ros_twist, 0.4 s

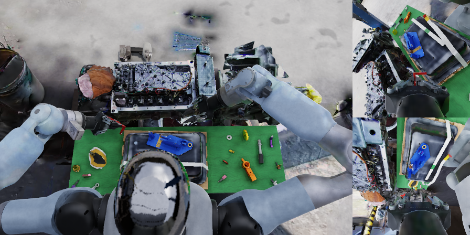R 353 -59 805, -16 69 -70, -97 -23 0, 28. L 349 202 699, 25 -63 -73, -68 43 -60, 6. Camera -28 -38 1726, 38 1 -92, 6 -100 1

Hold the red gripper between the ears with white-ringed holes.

right_twist: {linear: {x: -0.002, y: 0.008, z: -0.008}, angular: {x: 0.00, y: 0.00, z: 0.00}}
right_gripper: {position: 0.029}
left_twist: {linear: {x: -0.024, y: -0.080, z: 0.063}, angular: {x: 0.16, y: -0.48, z: -0.50}}
left_gripper: {position: 0.000}
